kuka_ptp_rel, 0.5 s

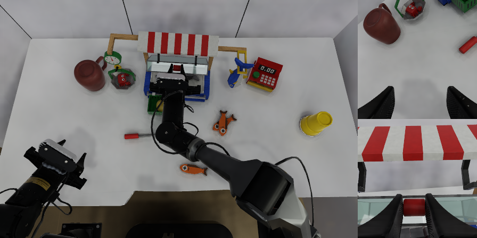R joints 50 126 -89 77 -57 -55, 483 1 154, 98 -8 -16, -8 -100 -1, 22. L joints -9 44 -34 2 38 31, 237 275 168, 70 -10 -71, -50 -77 -38, 54. Camera 127 2 757, 31 -1 -95, -2 -100 0

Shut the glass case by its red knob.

R: PTP_REL {A1 2.77, A2 -0.53, A3 5.06, A4 4.62, A5 0.59, A6 1.72}
R: GRIP(16.2)
L: GRIP(53.2)
